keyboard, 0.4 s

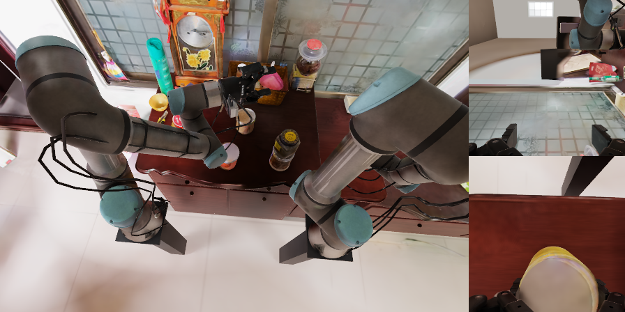R 530 978 470, 0 100 0, -100 0 8, 80. L 131 571 561, 95 0 30, 0 100 0, 87. Camera 957, 2 89 46, 100 -2 0

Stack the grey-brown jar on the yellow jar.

R> r46 z7
